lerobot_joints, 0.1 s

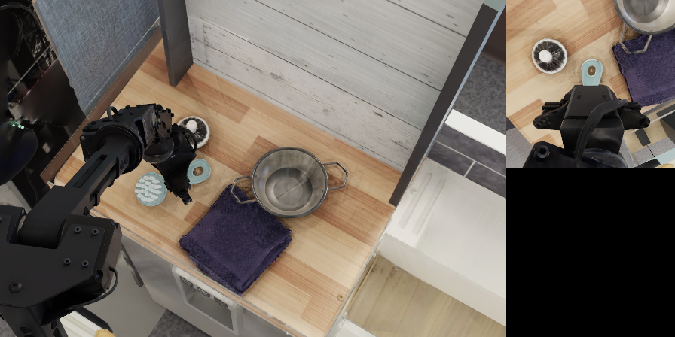R joints 24 10 33 -11 43 62, 273 104 33, 11 -9 -99, -49 -87 2, 20. Camera 26 -166 849, 35 22 -91, 53 -85 0
{"j1.pos": 23.8, "j2.pos": 10.2, "j3.pos": 32.5, "j4.pos": -11.2, "j5.pos": 43.4, "j6.pos": 61.9, "grip.pos": 39}

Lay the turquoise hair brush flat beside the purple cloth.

{"j1.pos": 20.9, "j2.pos": 4.6, "j3.pos": 32.0, "j4.pos": -9.9, "j5.pos": 47.9, "j6.pos": 58.8, "grip.pos": 23}
